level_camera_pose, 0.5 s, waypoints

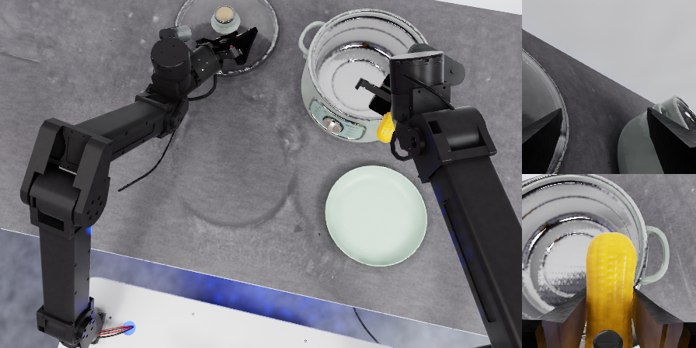R 240 611 295, 23 78 58, 87 10 -48, 33. L -35 695 477, 70 13 71, 55 -73 -40, 68. Camera 806, 0 96 26, 100 0 0
R560653324523578558587510452033 L491674369570513571555427460068

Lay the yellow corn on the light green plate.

R561670298537586534567501426000 L509673361573504569512401493068
